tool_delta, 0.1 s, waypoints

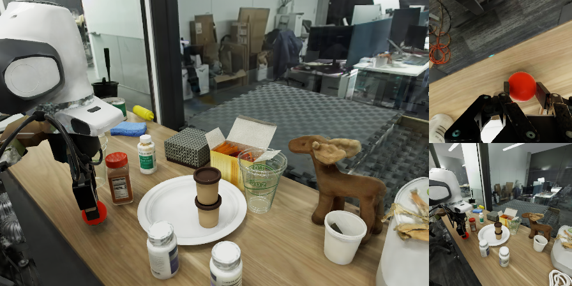R -233 345 438, 1 100 0, -37 0 93, 39. Camera 392, -1 44 90, 100 1 0

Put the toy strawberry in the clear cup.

R503518412500501500461
